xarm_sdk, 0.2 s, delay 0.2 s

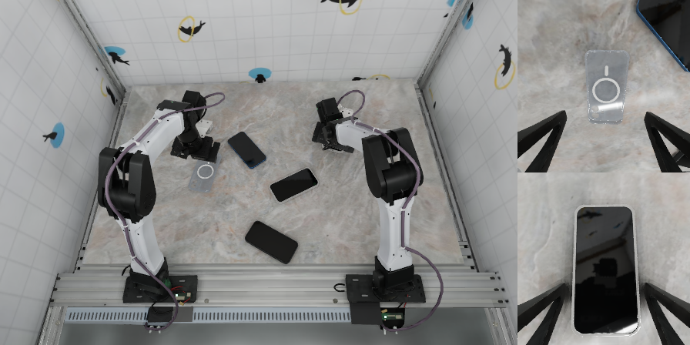R 490 -226 16, 49 -20 -85, -37 -93 1, 93. L 379 216 87, 8 -2 -100, -22 -98 0, 92. Camera -163 -14 951, 49 5 -87, 1 -100 -5
right.set_servo_cartesian([490.2, -225.8, 15.7, 179.6, -32.0, -21.8])
right.set_gripper_position(848)
left.set_servo_cartesian([378.8, 215.7, 87.4, 179.9, -4.9, -12.5])
left.set_gripper_position(841)

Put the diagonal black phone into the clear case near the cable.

right.set_servo_cartesian([489.6, -226.0, 14.4, 179.7, -32.0, -21.7])
right.set_gripper_position(850)
left.set_servo_cartesian([385.0, 214.1, 96.4, 179.6, -7.1, -12.0])
left.set_gripper_position(850)
